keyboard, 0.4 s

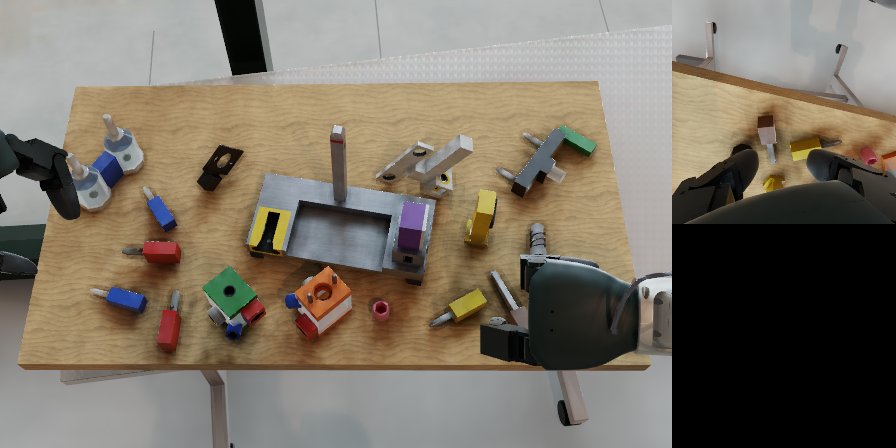R 152 653 236, -16 95 28, -95 -8 -29, 38, tips -27 55 124, -26 100 122, -53 37 50. L -256 556 281, 58 73 -34, 38 13 92, 50, tips 22 51 121, 23 108 118, 49 35 46. Camera 803, -3 89 46, 100 3 0

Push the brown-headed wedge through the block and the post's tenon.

R> d2 f24 w3 i3 q3 x3 L> z6
